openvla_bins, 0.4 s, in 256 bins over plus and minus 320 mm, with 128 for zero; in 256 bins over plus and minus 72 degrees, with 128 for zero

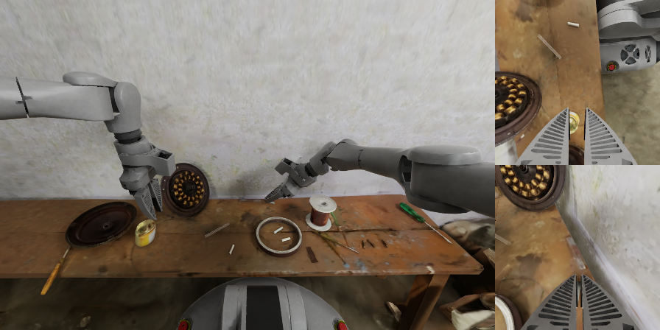R 88 149 868, -58 54 61, 40 -47 79, 6. L -281 142 608, 1 86 51, -12 51 -85, 27. Base. Camera 595, -2 -86 -51

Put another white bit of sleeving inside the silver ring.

129 114 120 128 128 128 9 128 128 128 128 128 128 60 128 128 128
